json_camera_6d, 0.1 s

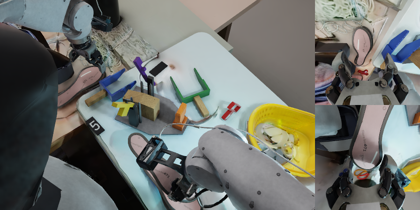R 55 187 828, -22 38 90, 54 -72 44, 78. L -216 -132 1138, 7 48 87, 83 46 -32, 102. Camera 986, 0 -54 -84
{"right": {"position": [0.055, 0.187, 0.828], "rotation": [-0.814, -0.579, 0.046, 0.537, -0.720, 0.440], "gripper": 0.078}, "left": {"position": [-0.216, -0.132, 1.138], "rotation": [0.554, -0.746, 0.370, 0.830, 0.459, -0.316], "gripper": 0.102}}

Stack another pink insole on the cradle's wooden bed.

{"right": {"position": [0.040, 0.137, 0.789], "rotation": [-0.800, -0.600, -0.028, 0.538, -0.737, 0.409], "gripper": 0.037}, "left": {"position": [-0.226, -0.127, 1.163], "rotation": [0.558, -0.722, 0.409, 0.830, 0.491, -0.265], "gripper": 0.103}}
